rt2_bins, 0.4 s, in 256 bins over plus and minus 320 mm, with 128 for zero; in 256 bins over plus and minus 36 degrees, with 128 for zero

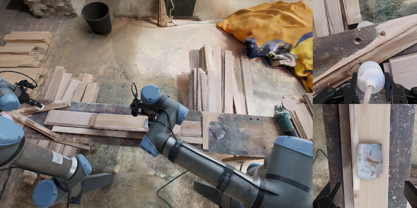R 405 15 202, 0 0 -100, 100 1 0, 87. L 472 795 84, 0 -1 -100, -23 -97 1, 41. Camera 154 -26 1013, 38 3 -92, 7 -100 0

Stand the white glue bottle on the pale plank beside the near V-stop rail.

0 128 128 128 128 128 128 0 111 88 124 128 128 102 250
